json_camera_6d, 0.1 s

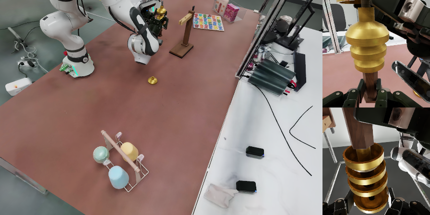R 0 -593 1073, 35 -93 11, -93 -34 11, 61. L -15 -524 1181, 64 76 -10, -71 53 -47, 25. Camera 859, 7 -59 -80
{"right": {"position": [0.000, -0.593, 1.073], "rotation": [0.068, 0.139, 0.988, -0.934, -0.339, 0.112], "gripper": 0.061}, "left": {"position": [-0.015, -0.524, 1.181], "rotation": [0.303, -0.366, -0.880, -0.707, 0.533, -0.465], "gripper": 0.025}}

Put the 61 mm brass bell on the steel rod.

{"right": {"position": [0.002, -0.580, 1.089], "rotation": [0.088, 0.137, 0.987, -0.939, -0.319, 0.128], "gripper": 0.022}, "left": {"position": [-0.015, -0.524, 1.181], "rotation": [0.303, -0.366, -0.880, -0.707, 0.533, -0.465], "gripper": 0.000}}
